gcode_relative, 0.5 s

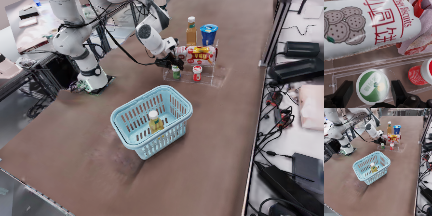R 489 226 75, 18 46 -87, 98 -8 17, 62. Camera 878 -606 743, -37 56 -74, 90 42 -13

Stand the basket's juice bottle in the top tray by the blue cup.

G91 G1 X-6.3 Y-26.1 Z61.6 A-0.5 B1.3 C-2.3 S63.2
